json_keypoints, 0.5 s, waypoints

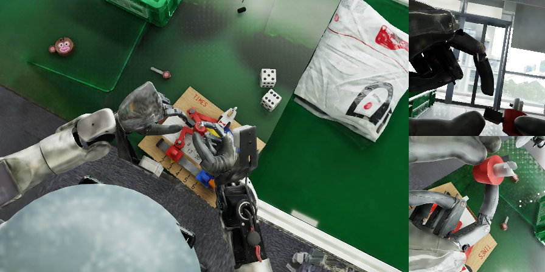R 382 48 220, -1 97 25, 87 13 -47, 20, tips 91 102 104, 39 135 132, 15 103 70, -4 109 76, -20 104 68. L 373 88 241, 53 -67 -53, -49 26 -83, 19, tips 92 -109 95, 40 -136 131, 15 -102 70, -3 -112 70, -17 -107 70. Camera 141 -94 1157, 24 13 -96, 47 -88 0
{"right": {"points": [383.0, -68.4, 190.2, 364.5, 45.3, 229.4, 399.1, 50.4, 210.6], "thumb": [90.9, 101.7, 103.8], "index": [39.2, 135.3, 132.1], "middle": [14.8, 103.2, 69.6], "ring": [-3.6, 108.7, 76.2], "little": [-19.6, 104.4, 68.1]}, "left": {"points": [310.2, 168.3, 303.8, 363.8, 93.1, 224.7, 382.8, 82.9, 256.7], "thumb": [92.4, -109.4, 95.5], "index": [40.1, -136.3, 131.1], "middle": [15.2, -101.6, 69.9], "ring": [-2.6, -112.0, 70.2], "little": [-17.0, -107.0, 70.0]}}

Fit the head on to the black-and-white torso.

{"right": {"points": [383.1, -68.6, 190.1, 373.2, 46.4, 224.6, 390.6, 49.0, 215.2], "index": [39.2, 135.2, 132.1], "middle": [14.8, 103.2, 69.7]}, "left": {"points": [343.3, 287.5, 275.5, 367.7, 276.5, 149.6, 438.6, 243.6, 200.8], "thumb": [99.5, -92.9, 96.3], "index": [41.7, -169.0, 134.4], "middle": [15.2, -101.6, 70.1]}}
